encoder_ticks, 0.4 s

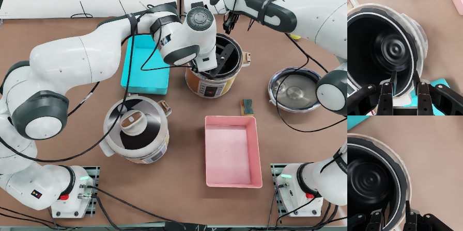R joints 29 30 -3 -76 0 105 -27, 635 -214 286, 1 -2 -100, 81 -59 2, 30. L joints -31 31 -30 -84 26 125 57, 459 -89 282, 23 -16 -96, -78 56 -28, 31. Camera -35 32 1047, 33 1 -94, -1 -100 -2
2378,2385,2016,1186,2043,3245,1736,30,1699,2406,1707,1092,2342,3473,2701,31

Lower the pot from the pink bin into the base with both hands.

2377,2392,2016,1191,2045,3241,1734,31,1714,2384,1702,1063,2314,3479,2718,31
